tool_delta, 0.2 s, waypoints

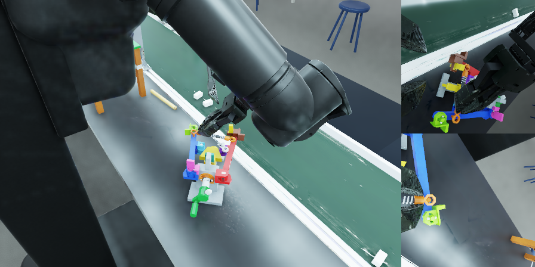R 3 602 697, -68 73 11, 17 1 99, 13. L 82 574 812, 10 71 -70, -99 -1 -15, 44. Camera 717, 0 66 75, 100 0 0

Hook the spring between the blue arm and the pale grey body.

R498500502500497500487 L500500500500500500501
